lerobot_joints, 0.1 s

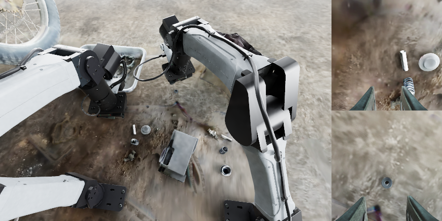R joints 33 136 124 -66 -1 3, 432 27 81, 18 12 -98, 49 -87 -2, 41. L joints -10 86 63 -68 0 -17, 246 209 110, 0 0 -100, 12 -99 0, 28. Camera 52 -2 562, 44 10 -89, 11 -99 -5
{"right_j1.pos": 32.6, "right_j2.pos": 136.2, "right_j3.pos": 124.1, "right_j4.pos": -65.5, "right_j5.pos": -0.6, "right_j6.pos": 3.4, "right_grip.pos": 41, "left_j1.pos": -10.4, "left_j2.pos": 85.8, "left_j3.pos": 63.5, "left_j4.pos": -67.8, "left_j5.pos": -0.1, "left_j6.pos": -17.1, "left_grip.pos": 28}

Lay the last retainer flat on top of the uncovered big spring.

{"right_j1.pos": 33.0, "right_j2.pos": 139.5, "right_j3.pos": 123.5, "right_j4.pos": -64.9, "right_j5.pos": 0.4, "right_j6.pos": 3.1, "right_grip.pos": 40, "left_j1.pos": -10.4, "left_j2.pos": 85.8, "left_j3.pos": 63.5, "left_j4.pos": -67.8, "left_j5.pos": -0.1, "left_j6.pos": -17.1, "left_grip.pos": 29}
